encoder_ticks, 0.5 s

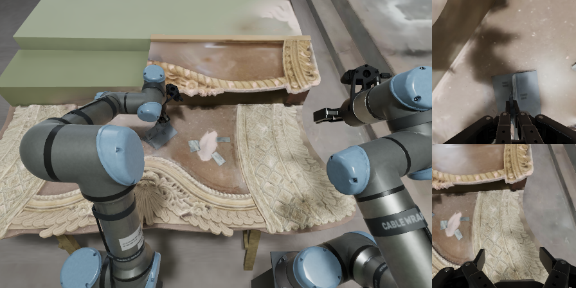R joints -71 -53 -112 -78 82 17, 370 -384 423, 48 1 -88, 0 -100 -1, 88. L joints -92 -114 -99 -50 97 46, 632 209 96, 12 12 -99, -72 -67 -17, 8. Camera -83 -32 984, 55 -2 -84, -1 -100 2
1237,1446,771,1164,2983,2236,88,1002,751,925,1477,3153,2566,8

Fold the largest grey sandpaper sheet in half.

1237,1446,771,1164,2983,2236,88,1002,749,924,1479,3154,2566,30
